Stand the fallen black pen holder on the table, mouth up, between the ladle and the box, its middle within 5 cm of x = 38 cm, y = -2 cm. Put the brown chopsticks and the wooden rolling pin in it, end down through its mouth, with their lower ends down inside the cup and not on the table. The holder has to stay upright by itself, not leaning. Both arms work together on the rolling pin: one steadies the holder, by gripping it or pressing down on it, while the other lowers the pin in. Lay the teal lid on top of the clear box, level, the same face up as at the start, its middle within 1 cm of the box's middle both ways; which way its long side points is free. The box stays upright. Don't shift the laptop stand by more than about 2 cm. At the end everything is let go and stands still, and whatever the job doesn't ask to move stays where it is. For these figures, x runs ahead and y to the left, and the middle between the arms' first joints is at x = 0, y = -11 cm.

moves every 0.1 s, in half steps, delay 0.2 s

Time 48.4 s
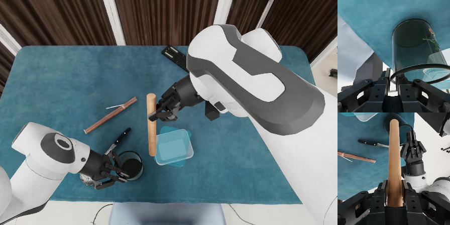C566 R488641313427566484486462408023e554549216 L462693278566572479535496594009e431551222

L517508519497496497491
L515508519
L515506519
L515506519
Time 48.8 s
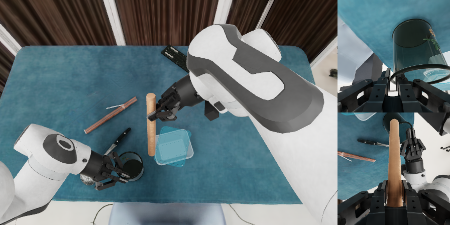C566 R487641314426565484486462409023e554549217 L463694278566572479534497594009e430552223

L515506519
L514506517
L514506517
L512506516
L510506514
L505506511
L502506508
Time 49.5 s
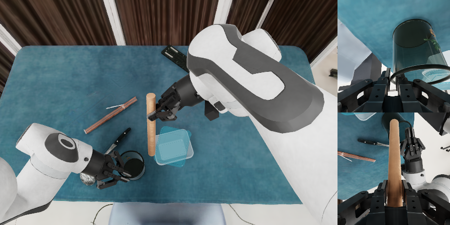C566 R487641314426565484486462409023e554549217 L464695279567571479534496594009e430552224

L501506504
L500506502
L500506502
L500506502
L500506502
L500506502
L500506502
L500506502
L500506502
L500506502
R492502500 L500506502
R482504500 L500506502
R460510503 L500506502
R440516506 L500506502
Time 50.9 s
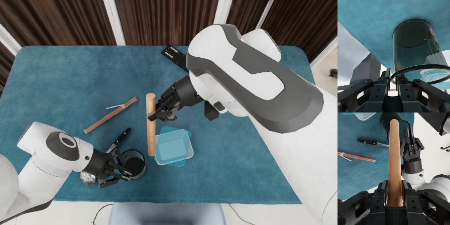C566 R487641313426565484486462409023e554549217 L465695280567571479533496594009e430552225

R427524511 L500506502
R417530515 L500506502
R429544511 L500506502
R442554506499504496490 L500506502
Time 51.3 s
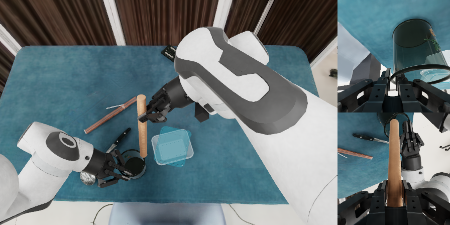C566 R480641312425564483488462408023e552549218 L465695280567571479533496594009e430552225

R462572495499504496490 L500506502
R478584485 L500506502
R488594476 L500506502
R495596470 L500506502
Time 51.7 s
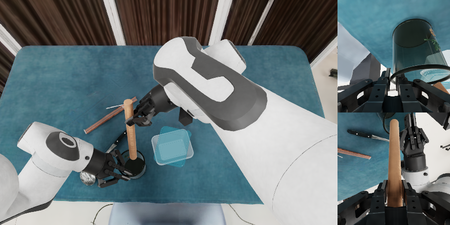C566 R471648312425564483487461409023e549551222 L465695280567571479533496594009e430552225

R496580474 L500506502
R496568476 L500506502
R495556481 L500506502
R496548484 L500506502
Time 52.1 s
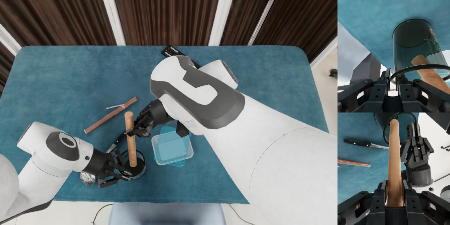C566 R470660308425564483487460409023e547552226 L465695280567571479533496594009e430552225

R497544486 L500506502
R497536488 L500506502
R498532490 L500506502
R498530492 L500506502
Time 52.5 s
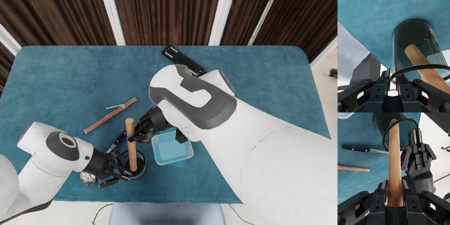C566 R470666306425564483487460409023e546553227 L465695280567571479533496594009e430552225

R498530492 L500506502
R496532493 L500506502
R496530493 L500506502
R496530493 L500506502
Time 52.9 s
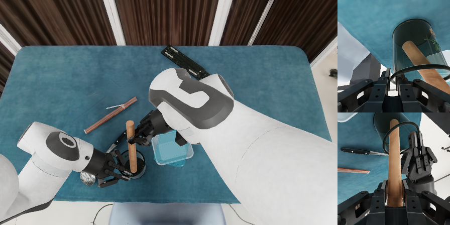C566 R470668305425564483487460409023e545553228 L465695280567571479533496594009e430552225

R499524494 L500506502
R499520496 L500506502
R499516496503502495540 L500506502
R499514496503502495540 L500506502
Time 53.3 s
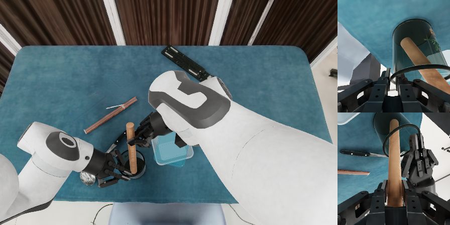C566 R469670304425564483487460409023e545554229 L465695280567571479533496594009e430552225

R499514496503502495540 L500506502
R499514496503502495540 L500506502
R499514494503500495539 L500506502
R501510496501500498525 L500506502
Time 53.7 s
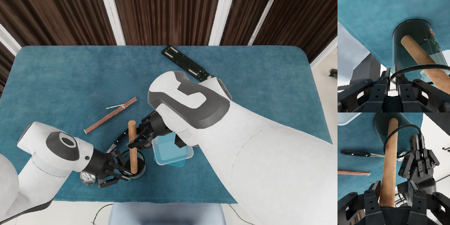C566 R469671304425564484486461409053e544554229 L465695280567571479533496594009e430552225

R502504500502500500513 L500506502
R505502503 L500506502
R505500503 L500506502
L500506502
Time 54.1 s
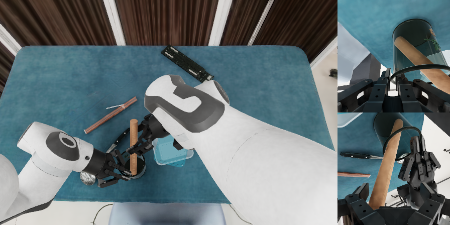C566 R469672304426566484486462409085e544554229 L465695280567571479533496594009e430552225

L500506502
L500506502
L500506502
L500506502
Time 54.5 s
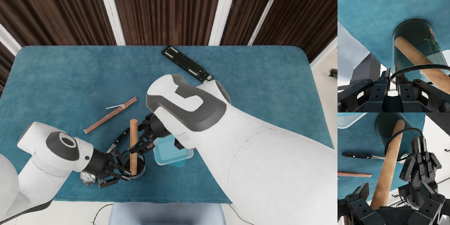C566 R469672304426566485485462409085e544554229 L465695280567571479533496594009e430552225

L500506502
L500506502
L500506502
L500506502
L500506502
L500506502
L500506502
L500506502
L500506502
L500506502
L500506502
L500506502
L500506502
R511490502 L500504502500500500514
R520482506 L500502502500500500511
R541462509 L500502502500500500521
R560442511 L500498502500500500512
R563440506 L501492504501500498509
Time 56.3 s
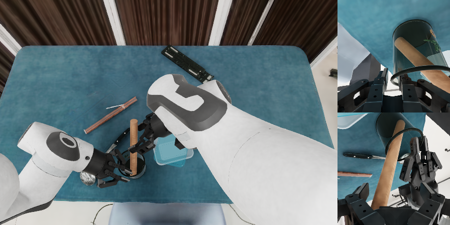C566 R470672305426565485485462409085e544554228 L465695279567571479533497594019e430552225

R575436503 L494482508
R582438497497496495500 L490476509
R581442495496498493500 L486472510
R587444494494498493500 L476458510
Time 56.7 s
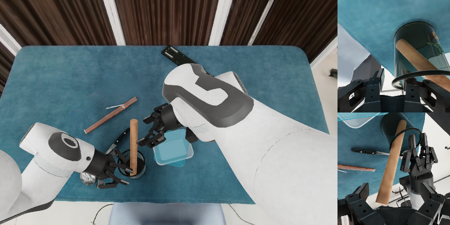C566 R478664308424564486486464408085e548552225 L465696279567571479533497594030e430553227

R591446493494500493500 L465446510
R591450493494500493500 L459436508
R593450493494500491500 L453430509504508499507
R595452492494500491500 L453430509508512500507
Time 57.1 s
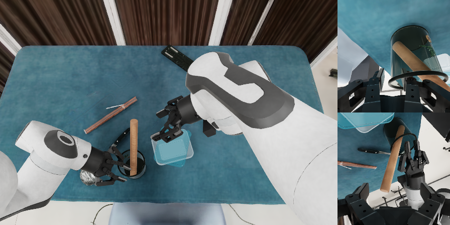C566 R489656310424563486487464408085e553550220 L462695282567571480532496595030e430553226

R582456491492500492500 L459434508509512502506
R570464492492500492500 L462444511517520504500
R558470494492500492500 L464452513526528504500
R540480495493498489500 L463460517532536505500
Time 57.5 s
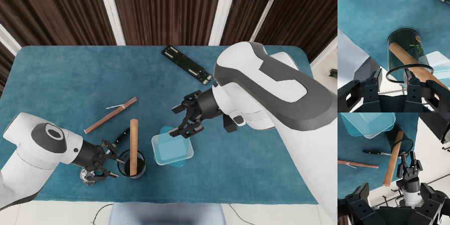C566 R501650310423563487487464408085e556549216 L457690285566573481536492593037e429552223

R527488494493498489500 L462464521536538506500
R517494494493498489500 L458468524539540509500
R515496492491500490500 L458470524539540509500
R515496492491500490500 L460470524540540511504
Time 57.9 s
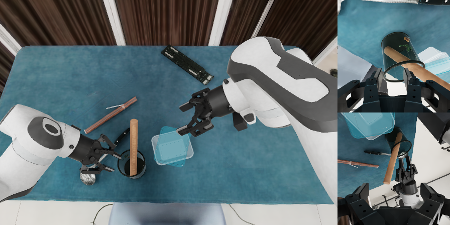C566 R506647311423563487487464407085e558548215 L454688290562577482550479584037e429551222

R515496492493500489500 L461470526540540511500
R513496495494500491500 L463470525542542511505
R507494496497500495500 L465468525542542511500
R503496497 L467468524540542511500
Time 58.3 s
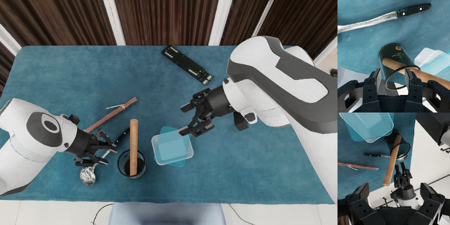C566 R507647310425564485486463408085e558548215 L449687295556582487566466567041e430551221

L467468526540540511500
L469468526540540513500
L469468526540542513500
L471468525540542511500
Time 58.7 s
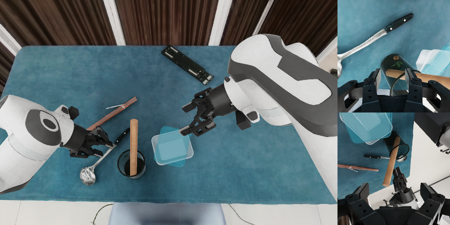C566 R508646310426566485485462409085e558548214 L445686301551586495578457545042e430551220

L473466527540542511500
L474466529542540511505
L474466529541538509505
L476466530541538509506
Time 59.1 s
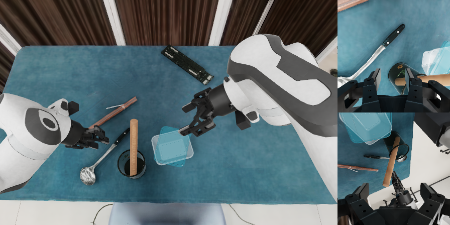C566 R508646310426566484486462409085e558548214 L441686306546589502587455519042e430550220

L476464530541538507500
L477464532543538506500
L475466533542538504500
L473468535542536504500
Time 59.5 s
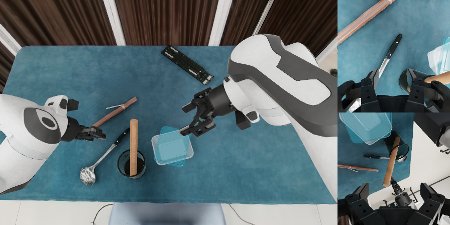C566 R508646310426566484486462409085e558548214 L437685311543590511590458492048e430550220

L469472536541536507500
L468484540541536507500
L467498545541538507500
L464512549540538505500
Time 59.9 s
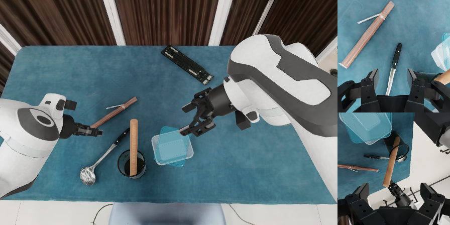C566 R508646310426566484486462409085e558548214 L434684316543588521588465466048e429551221

L461524552540538505500
L460528557540538505500
L458530559540536505500
L461528561540536505500
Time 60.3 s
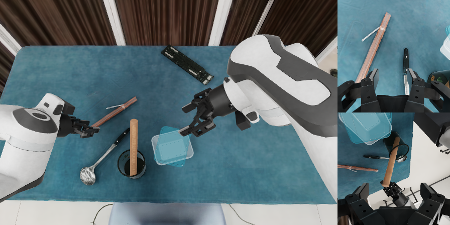C566 R508647309426566484486462409085e558548214 L430687322545584530579478443048e428553226

L465526562540536505500
L479532558533528502500
L493538557527522500500
L510542549518514496500
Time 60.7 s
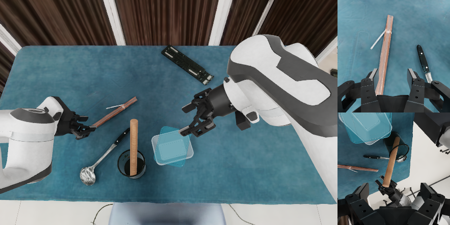C566 R508647309426566484486462409085e558548214 L425695328547581536568493427048e424558236

L519540545513508495500
L519532539509504496500
L510512533507502496500
L505502532507500496500
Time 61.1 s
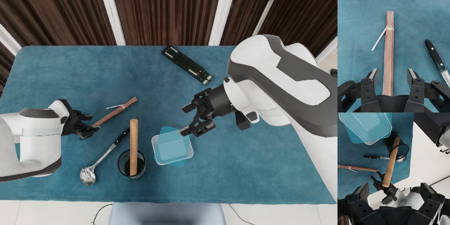C566 R508647309426566484486462409085e558548214 L426705332549579537562498422048e421564245

L503494530510500498500
L503492530510500498500
L504490526508500498500
L504490526508500498500
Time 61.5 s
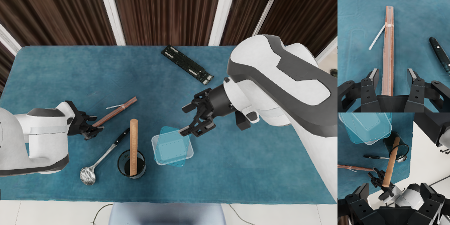C566 R508647309426566484486462409085e558548214 L428711334550578537562498421048e420568250

L504490526508500498500
L504488526508500498500
L504486526508500498500
L504488526507500496500
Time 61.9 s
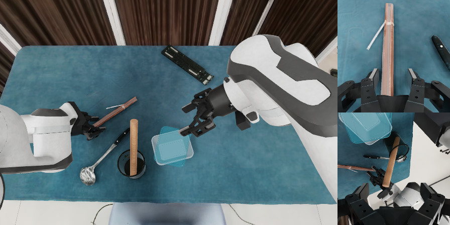C566 R508647309426566484486462409085e558548214 L428713335550578537562498421048e419570251

L506488523507500496500
L504486524507500496500
L504486524505500497500
L506488523505500497500
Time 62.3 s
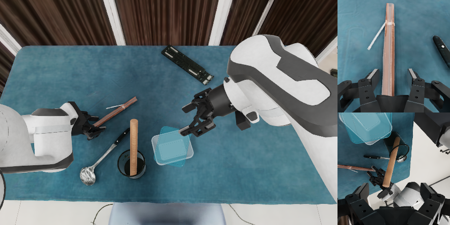C566 R508647309426566484485462409085e558548214 L429714335550578538562499421048e419570252

L506488523505500497500
L506488523505500497500
L506488523505500497500
L504488524505500497500
L504488524505500497500
L506488523505500497500
L504488524505500497500
L503488522505500497500
L506488523505500497500
L504484516505500497500
L500482508505502497500
L501482514505502497500
L501484520505502497500
L501486520505502497490
L501490520505502497490
L501492520505502497485
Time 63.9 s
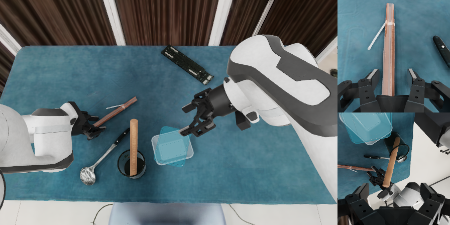C566 R508647310426566484486462409085e558548214 L429714335550578538562499421047e419570252

L502496516505502497494
L502496516505502497463
L500500500500500500468
L500500500500500500469
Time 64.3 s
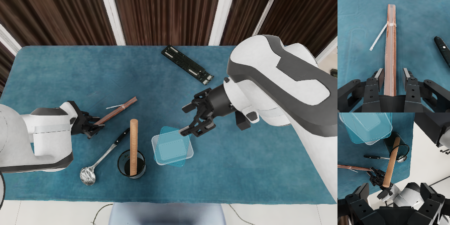C566 R508647310426566484486462409085e558548214 L428713336549578538562499422031e419570252

L500498498500500500482
L500498498500500500482
L500498498500500500482
hold
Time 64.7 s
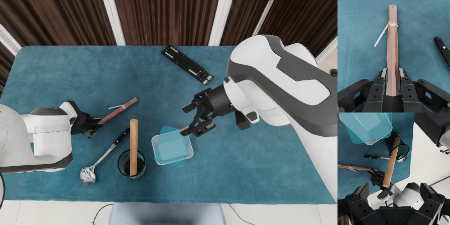C566 R508647310426566484486462409085e558548214 L428713336549578539562500422018e419570251

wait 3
L500494498
L500490498
L500478498498498499490
L500466498493496497490
L503436493486488495490
L504406489480482492490
L508376480473474490490
L514354470470470486490
L520348456467468483490
